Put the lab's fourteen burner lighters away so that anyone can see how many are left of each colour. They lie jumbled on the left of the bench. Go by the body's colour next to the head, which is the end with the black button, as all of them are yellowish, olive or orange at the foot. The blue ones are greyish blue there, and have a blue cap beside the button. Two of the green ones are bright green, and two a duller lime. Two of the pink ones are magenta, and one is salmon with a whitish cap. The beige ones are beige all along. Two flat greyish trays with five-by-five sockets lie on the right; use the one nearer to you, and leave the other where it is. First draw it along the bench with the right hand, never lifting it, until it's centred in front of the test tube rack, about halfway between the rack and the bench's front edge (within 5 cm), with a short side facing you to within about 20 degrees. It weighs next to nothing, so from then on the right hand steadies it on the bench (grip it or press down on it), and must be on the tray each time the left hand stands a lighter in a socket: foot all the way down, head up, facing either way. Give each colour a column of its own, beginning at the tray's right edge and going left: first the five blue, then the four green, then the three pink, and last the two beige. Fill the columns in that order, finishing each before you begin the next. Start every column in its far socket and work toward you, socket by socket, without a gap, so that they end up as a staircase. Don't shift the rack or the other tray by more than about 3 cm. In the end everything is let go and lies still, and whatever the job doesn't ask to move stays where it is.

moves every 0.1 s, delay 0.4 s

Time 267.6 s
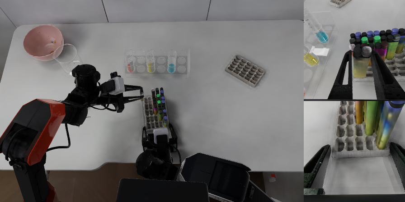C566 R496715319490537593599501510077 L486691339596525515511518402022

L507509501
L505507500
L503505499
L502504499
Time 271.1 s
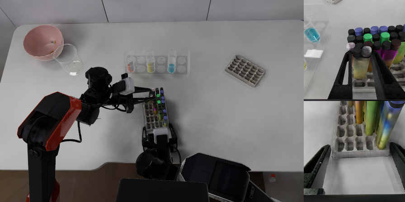C566 R496715319490537593599501510077 L492699342596523513510510401022

L499502500
L499502501
L499502500
L499502500
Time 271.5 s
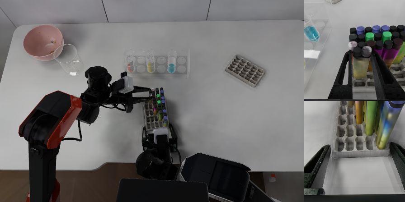C566 R496715319490537593599501510077 L492700342597522512510507401022

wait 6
L500501500500500500514
hold
hold
L500497500501500499492
L500496501501500499491
L500497500501500500494
L500497500
L500497500
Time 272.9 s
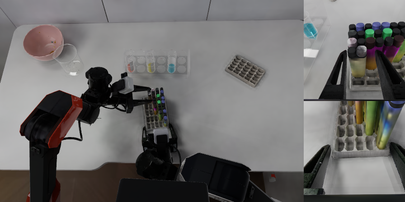C566 R496715319490537593599501510077 L492701342597523511510506401031

L500498501
L497496500
L494495500
L487491499
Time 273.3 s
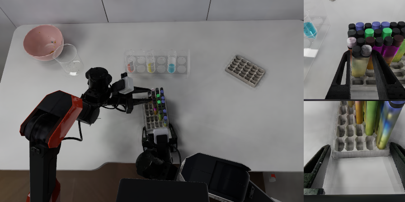C566 R496715319490537593599501510077 L492701342597523511510505401026

L481489499
L478488500497495504500
L477487500494491507500
L478485500492489510500
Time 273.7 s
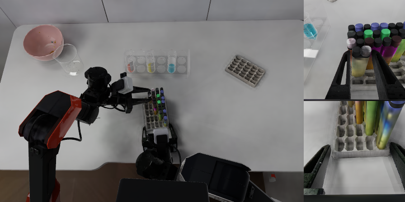C566 R496715319490537593599501510077 L490700341597523510509506401026

L479484500492489511500
L479483501492489511500
L479484501492489511500
L478487501492489512500
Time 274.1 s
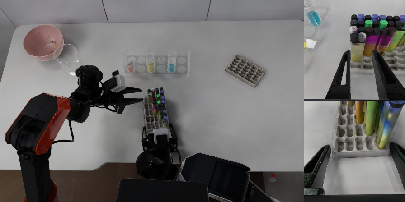C566 R496715319490537593599501510077 L482699340593534516518496402026

L478489501492490513500
L478492501491491513500
L478494502491491513500
L478497502491492514500
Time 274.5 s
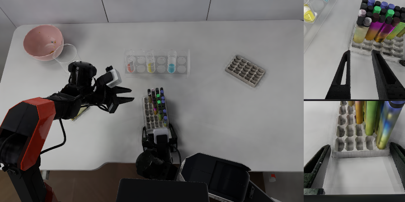C566 R496715319490537593599501510077 L473696340580555523536486408026

L477499501491492515500
L477502501491493515500
L477504501490493515500
L476508501489494515500
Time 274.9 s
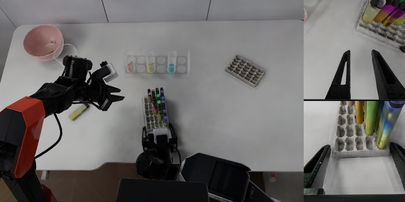C566 R496715319490537593599501510077 L465695340566571523548483414026

L476510501489494515500
L476513501489494516500
L476513501488495516500
L477515501488497516500
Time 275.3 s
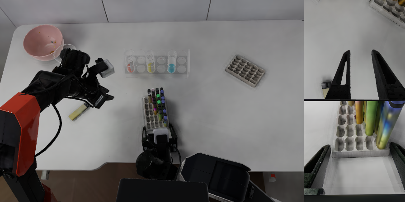C566 R496715319490537593599501510077 L456695340547586519559485421026

L477517501489497516500
L478519500488498516500
L479518500488499517500
L482518501489500516500
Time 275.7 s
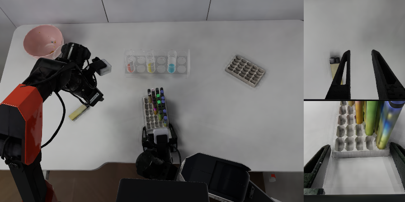C566 R496715319490537593599501510077 L447698339526596510567490426026

L486519501490501514500
L491516500492501510500
L494514500492501508500
L495512499493501507500
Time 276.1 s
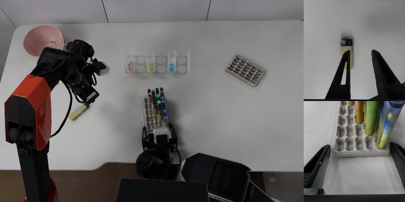C566 R496715319490537593599501510077 L438702339503600498570496429026

L496513500494502507500
L497511500495501506500
L500510500497501503500
L501511500
